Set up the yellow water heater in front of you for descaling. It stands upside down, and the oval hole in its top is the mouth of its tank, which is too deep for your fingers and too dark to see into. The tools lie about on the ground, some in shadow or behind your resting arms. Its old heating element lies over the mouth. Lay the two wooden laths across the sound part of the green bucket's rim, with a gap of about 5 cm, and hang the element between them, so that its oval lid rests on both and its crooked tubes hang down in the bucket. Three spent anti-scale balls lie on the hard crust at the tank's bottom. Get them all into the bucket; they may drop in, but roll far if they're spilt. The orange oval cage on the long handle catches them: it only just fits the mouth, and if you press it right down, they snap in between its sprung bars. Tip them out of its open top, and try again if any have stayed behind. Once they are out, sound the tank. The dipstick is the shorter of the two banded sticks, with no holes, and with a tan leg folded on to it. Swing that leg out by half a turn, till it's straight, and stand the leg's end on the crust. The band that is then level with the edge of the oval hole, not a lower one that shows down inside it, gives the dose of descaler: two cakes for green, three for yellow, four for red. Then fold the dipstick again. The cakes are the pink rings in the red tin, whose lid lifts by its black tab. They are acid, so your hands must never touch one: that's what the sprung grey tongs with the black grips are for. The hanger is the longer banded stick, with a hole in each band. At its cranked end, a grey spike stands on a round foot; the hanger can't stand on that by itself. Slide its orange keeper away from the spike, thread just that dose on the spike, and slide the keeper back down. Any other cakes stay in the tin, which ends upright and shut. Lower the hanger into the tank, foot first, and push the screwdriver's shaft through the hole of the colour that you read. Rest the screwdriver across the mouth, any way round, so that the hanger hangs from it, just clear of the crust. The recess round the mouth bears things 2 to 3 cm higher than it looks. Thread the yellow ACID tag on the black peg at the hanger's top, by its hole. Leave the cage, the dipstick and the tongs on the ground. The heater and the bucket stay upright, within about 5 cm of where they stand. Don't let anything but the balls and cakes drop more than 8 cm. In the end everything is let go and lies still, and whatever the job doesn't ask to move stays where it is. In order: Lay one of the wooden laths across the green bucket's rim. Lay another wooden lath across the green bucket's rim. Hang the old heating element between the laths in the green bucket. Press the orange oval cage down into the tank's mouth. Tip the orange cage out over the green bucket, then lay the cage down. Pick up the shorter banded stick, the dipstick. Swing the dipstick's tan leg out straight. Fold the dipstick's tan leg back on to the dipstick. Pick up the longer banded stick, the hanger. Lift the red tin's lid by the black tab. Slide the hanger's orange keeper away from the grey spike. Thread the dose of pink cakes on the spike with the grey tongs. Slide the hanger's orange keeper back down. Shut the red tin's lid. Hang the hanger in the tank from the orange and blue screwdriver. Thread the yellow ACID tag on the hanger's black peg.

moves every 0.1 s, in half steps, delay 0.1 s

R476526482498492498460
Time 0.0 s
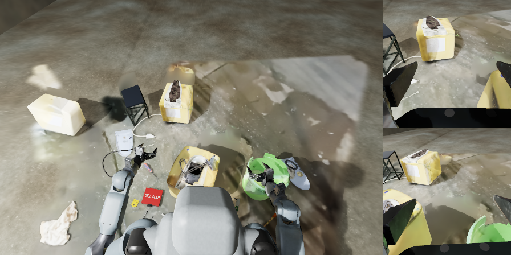C552 R591742366479529593598500522102e597748209 L428744402530529591595498469101e390751249

R451552462495484495460
R431580445489478494460e508436442
R422588441489474494477e513430447
R419594435487474494489
R421594435487476494500
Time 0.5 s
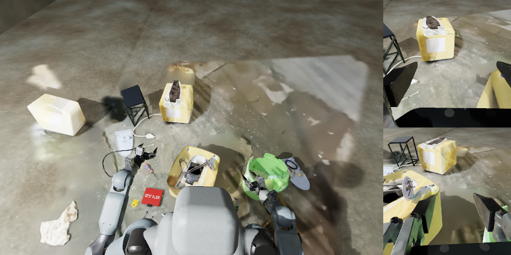C552 R576757355465535587592495538052e598738200 L428744402530529591595498469101e390751249

R422590437489474494500
R422590437489474494500
R421590435489474494500
R419588433489474496500
R419588435491474495500
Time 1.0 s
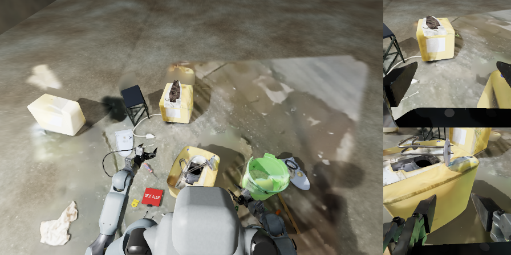C552 R557779340450545574580493559051e600730195 L428744402530529591595498469101e390751249

R419588435491474495500
R419586433489474496500
R419584435491474495500
R420584439491474495500
R420586439491474497500
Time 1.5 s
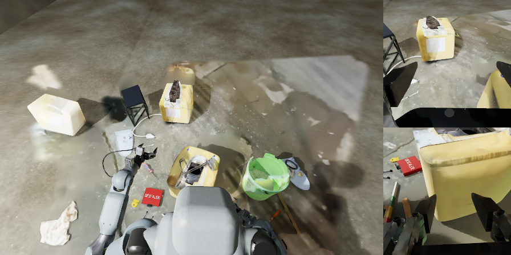C552 R536801323437553557564494577051e604730198 L428744402530529591595498469101e390751249

R423588443493474497500
R425592444491472495500
R428596450491472495500
R431600455493472495500
R441600464491474497500
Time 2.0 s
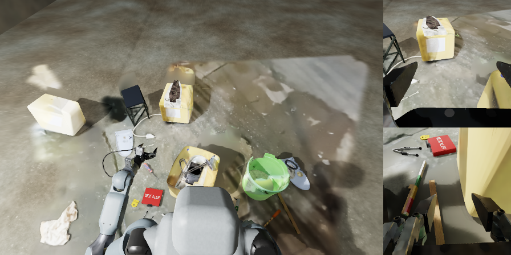C552 R518825309428559536542496590051e605740207 L428744402530529591595498469101e390751249

R450596472491476497500
R475586486496486499500
R489574494498494500500
R499570496
R500562500
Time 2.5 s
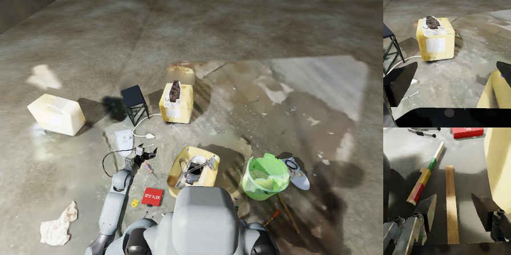C552 R509846304425561523529500596051e601752217 L428744402530529591595498469101e390751249

R500538502
R500514500
hold
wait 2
R500534500
R500566500
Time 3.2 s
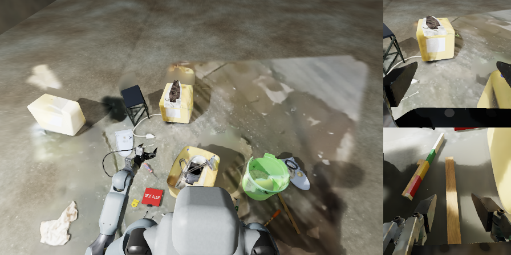C552 R509853304425561523529500596051e598755219 L428744402530529591595498469101e390751249

R503574495
R506564497
R504548499
R504538499
R502532500
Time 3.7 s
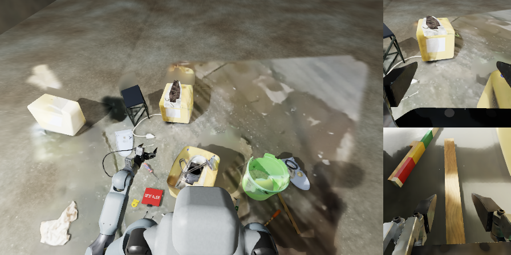C552 R509867303425561523529500596051e593761224 L428744402530529591595498469101e390751249

R502534500
R502520500500500500460
R502508500500500500460
R500502502500500500461
R500502502500500498477
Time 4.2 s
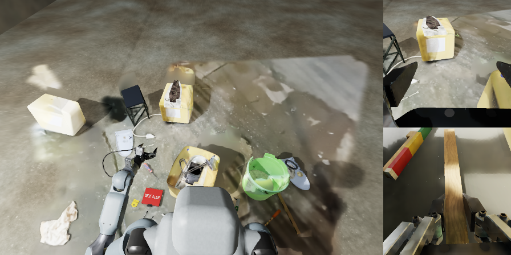C552 R509872303424561523529500596024e592763226 L428744402530529591595498469101e390751249

R500502502500502498477
R500502500500502500477
hold
hold
hold
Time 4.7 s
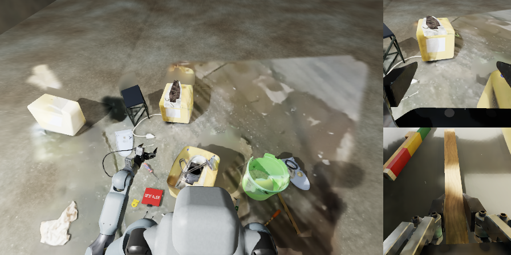C552 R509872304425561523529499596024e593761224 L428744402530529591595498469101e390751249

hold
R502466498
R504430497
R511392502502496502490
R515374505
R523366506
R525364502504496501490
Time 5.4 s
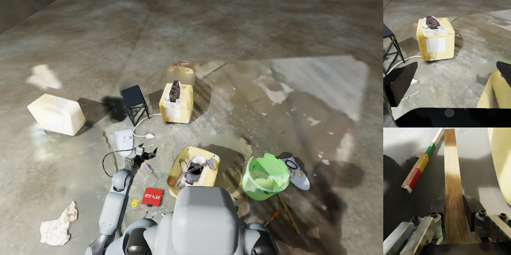C552 R513852303425562522529501596024e601753219 L428744402530529591595498469101e390751249

R531364505504496501490
R534364508
R539368511
R541370513
R548374518504500499490
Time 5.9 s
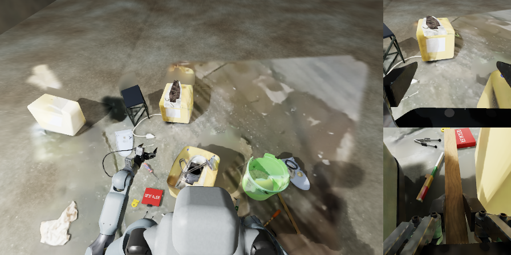C552 R523820304424562522529501596024e615735213 L428744402530529591595498469101e390751249

R553376521504502499490
R560382528502504500490
R565388533502506498490
R572398542504508497490
R577402547504508497490
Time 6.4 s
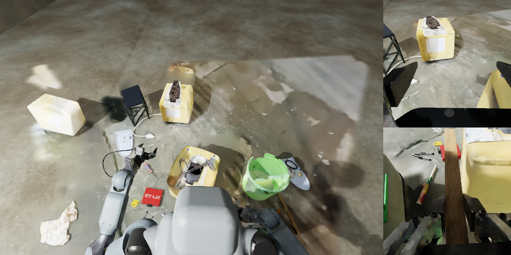C552 R538791311425561525533502594024e622719209 L428744402530529591595498469101e390751249

R587414558504512497490
R590422563504514497490
R598440570504518497490
R601448578504520497490
R604462581504520499490
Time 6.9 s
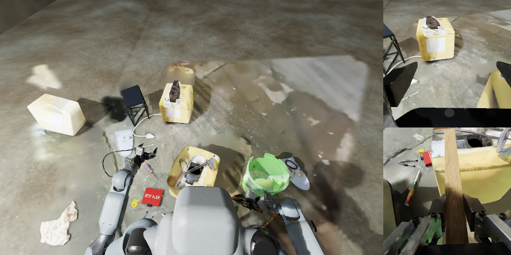C552 R561772325430562535546501589024e622717209 L428744402530529591595498469101e390751249

R606472583504520499490
R608490582502522498490
R606500583502522498490
R602518583502520500490
R600532582500520500490
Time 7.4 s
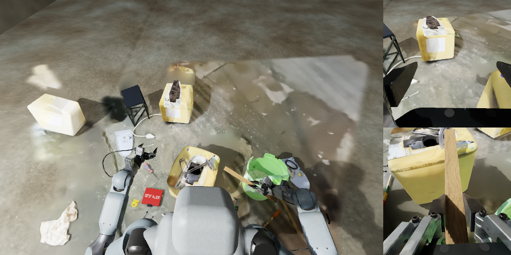C552 R587768346438562549562499579024e628718219 L428744402530529591595498469101e390751249

R597548576500520500490
R592556573500520500490
R582568563498518500490
R575570556500514500490
R547570534500508500490
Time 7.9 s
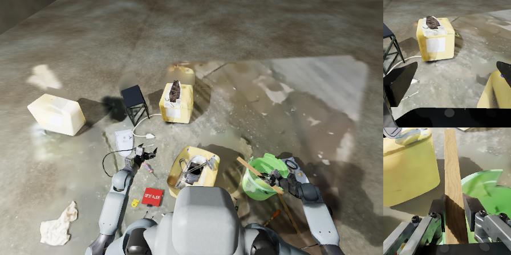C552 R610782364447562559574500567024e635716232 L428744402530529591595498469101e390751249

R526566518
R505550505
R501538504
R497526505
R497520505
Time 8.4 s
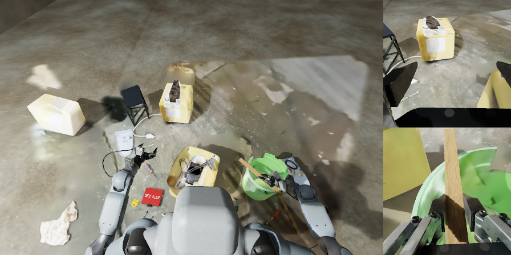C552 R615796367449562560576500565024e637717239 L428744402530529591595498469101e390751249

R499508504
hold
hold
hold
R500500500500502500517 L531502501494506511460
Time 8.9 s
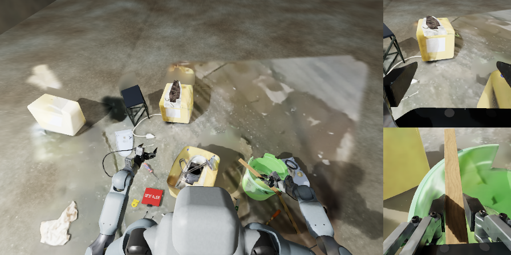C552 R615798367449562560576500565024e636718240 L428744402530529591595498469101e388749250

R500500500500502500517 L562502503488514524460
R498500500500500500514 L582496506487520529460e418410574
R496496503 L584498505484520527468e398360587
R498496502 L565508499485516521480
L548510496490512514490
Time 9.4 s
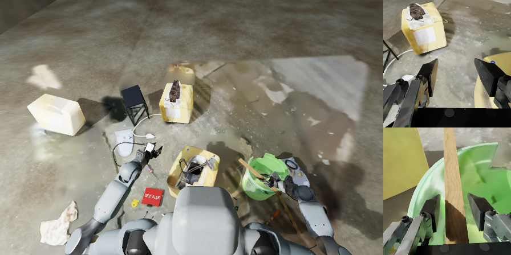C552 R616798367449562560576500564039e636718239 L444745403534546582589512457046e374732264

R501462496 L542510497490512510500e472428548
R505428491500502498500 L540506497490512510500e473422552
R517432481501504496510 L530506499494508509500
R524456465501506494510 L530508495493508505500
R530472454497508494507 L529510493491510504500e491456530
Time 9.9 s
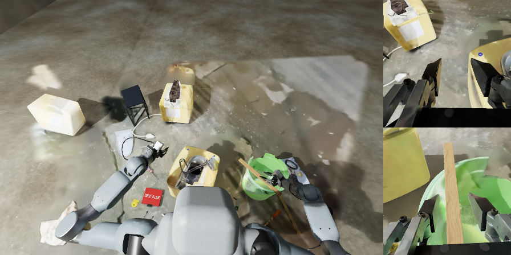C552 R618787365452563561578498563044e635715233 L454748401537556574584514447040e368717276

R529466456499508494500 L523508494493510505500
R549472434499512492500 L523508494492508503500
R569484407496518491500 L525510492492508501500
R581506396494520489500 L521508492492508503500
R578520399494518489500 L522510488492510503500e498464525
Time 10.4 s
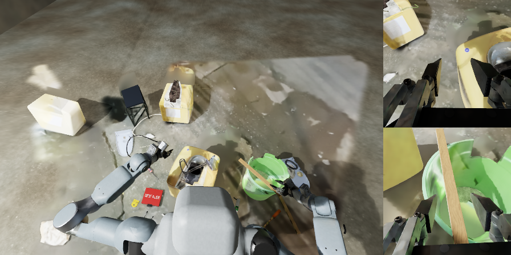C552 R633783344466569564585493552048e625718215 L462751398542563565578511439040e367708283

R579538407494518491500 L522510488492510503500
R582550410494518491500 L522510486492510503500
R589562417492518491500 L522510486492510503500
R592570425492518491500 L524510486492510501500
R592578435492518491500 L525510483490510502500
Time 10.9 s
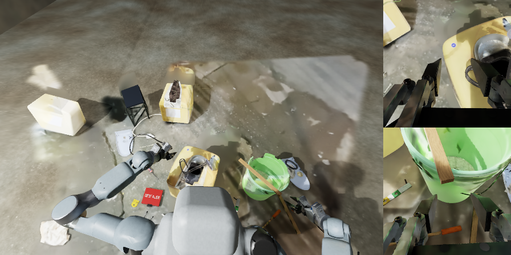C552 R652794325480574565590488541048e617718204 L467753395546568557572509432040e367701288

R589588440493520493500 L527512479491510504500
R587594450493518493500 L527512479493512505500
R584600457493518493500 L526514477491512506500
R579604466495518493500 L528514475489514506500
R574610471495516493500 L530514474489516508500
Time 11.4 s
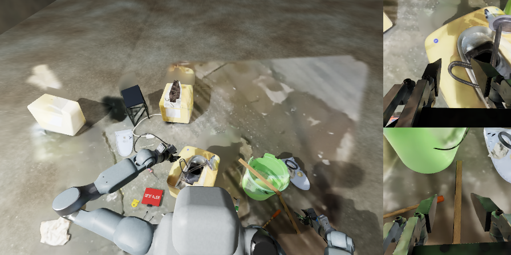C552 R674816312496578562594483528048e618723207 L475757388549574546565504424040e369693295

R563610475493514495500 L532516472490516510500
R553606478495512497500 L533518470490516510500
R534592486498508498500 L540524460486518515500
R518582489498506498500 L545530454483522519500e558406573
R508568497 L542534462487520521500
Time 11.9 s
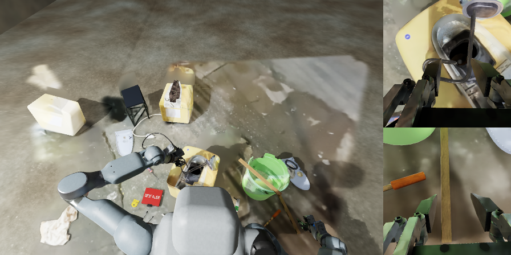C552 R686841307504580560596480520048e620733218 L486763378548583528551500414040e376680307

R502564498 L534542476491516518500
R502538498 L531550490494508509500
R502514498 L523554504e545480545
L509534505e529482523
L496512503
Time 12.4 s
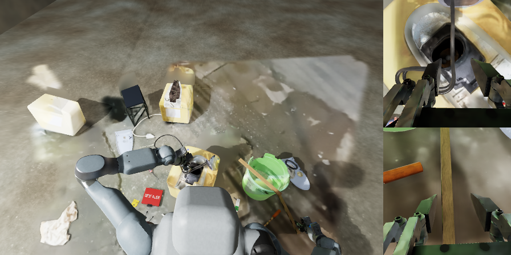C552 R687851307505580559596480519048e619739224 L495773374542589518543498410040e388670322

L497498505
hold
hold
R502534500 L514530510
R504568497 L529562515
R501574496 L530570509
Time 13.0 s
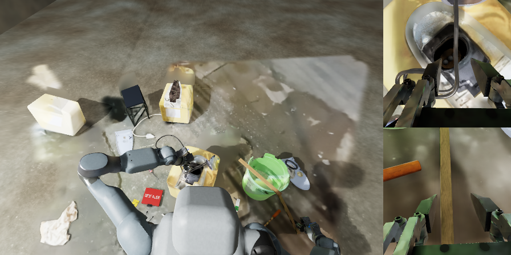C552 R687855307505580560596479520048e619741227 L496777376542589520543500410040e391669324

R503562495 L522558508496498501500e548498540
R504544497500504502500 L516542509e546484532
R502536498 L508534511
R497534496 L508530509
R498532498 L513532504
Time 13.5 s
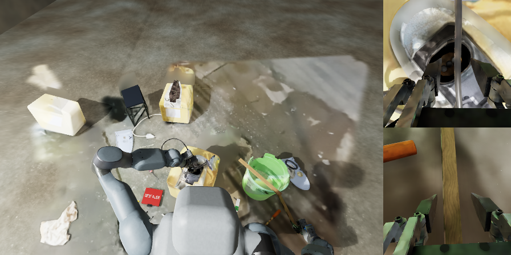C552 R688869307506580560596479518048e618749241 L502790378542589519544498410040e401671333

R498520498498500500460 L506520501500500500460e521496513
R500508498498502500460 L502508500500500500460e513488506
R500500500500500500462 L498502500500500500472
R500500500500500502476 L500500502500500500492
R500500498500500502476 L500498502500500500495
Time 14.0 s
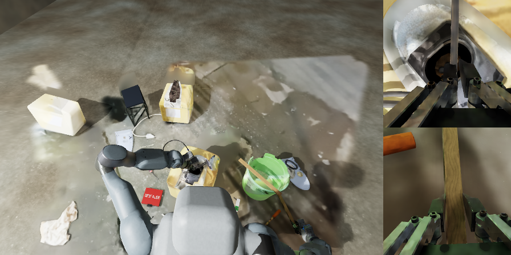C552 R688871307506580559596480518025e618750245 L503793378542589518544498410006e404671335

R500500500500500500476 L500498502500500500495
L500500502502500500495
hold
hold
hold
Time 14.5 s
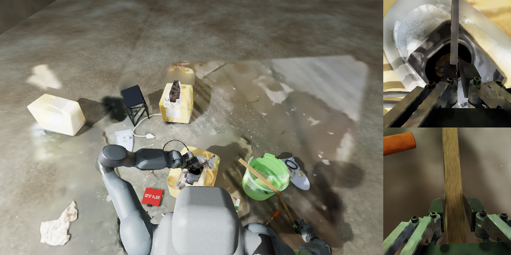C552 R688871307506580559596480518025e618750245 L503793378542589518544498410006e404671335

hold
hold
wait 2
R500466500 L500470500
R500430502 L500442500
R502398514500504498490 L520422498505496491495
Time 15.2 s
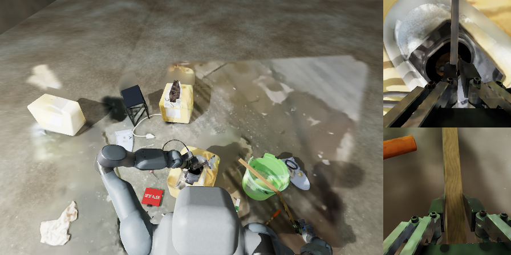C552 R687868306506581559597481517025e618748240 L502790378541589518544498410006e403670334

R507384529502510498490 L540422495509494484495e484468478
R506376546504510497490 L560432481512490478495e485488484
R513376551502510498490 L571438477517488473495
R516374558502508500490 L582450467517488469495
R517374562502506498490 L586462460515490469495
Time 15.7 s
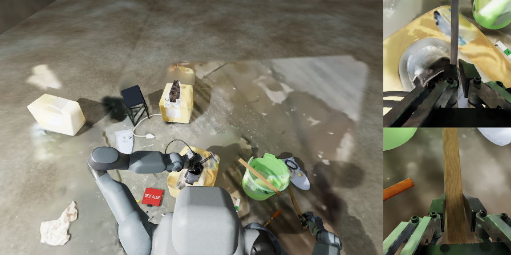C552 R691840313512581557598481506025e620735220 L515772378554577534553501415006e400668331

R513378563 L590470460515490469495
R507380564502500500490 L593476461514490467495e522578533
R497380565 L594484459514492465495e531596537
R491380567502496498490 L594490459512490465495
R473384568502488498490 L595496461512492465495
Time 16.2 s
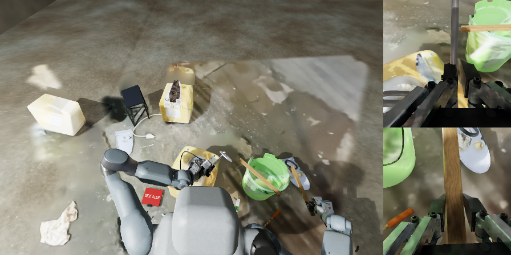C552 R693810328514581557598481503025e625725219 L537765372568551552562497422006e405685338

R463388567502484500490 L595498463514492465495
R445400567500478500490 L588506468512492465495e577626521
R433408567500474498490 L588510468512492465495e576636505
R412430564500466498490 L583514475512490465495
R397446561502462500490 L585516473514492463495
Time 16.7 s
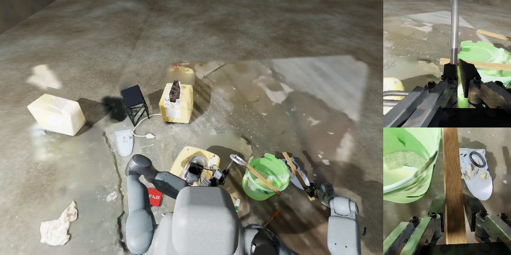C552 R678783347502581559595480524025e632715224 L562763363575515564566486426006e427716342

R385478551500456500490e522462522 L581518477514494463495e568648449
R380498548500452500490e524460530 L580528480512494467495e560656426
R389530536498454500490 L567530488509490468495
R401548528498458500490 L561524487509492470495
R439560513498474500490 L534516496505496485495e526572439
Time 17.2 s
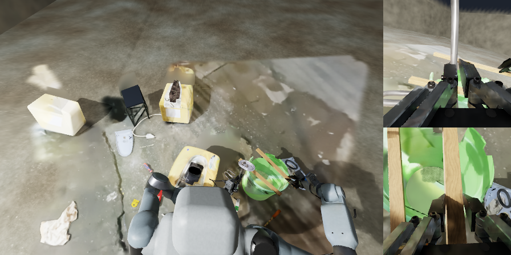C552 R652783358480580557580480556025e637708231 L580766358572486568564475427006e443744332

R473562507498488500490 L511510502e487552449
R493556497 L495502509
R500542498 L500496502
R502530500 L504494497e486528468
R500524500 L504494497e482534458
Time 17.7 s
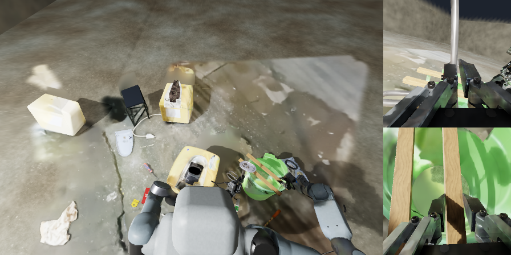C552 R646796359475580554575480563025e639705237 L582767358570482569564474428006e445754324

R500512500
hold
L502496500
L502496500
L502500498
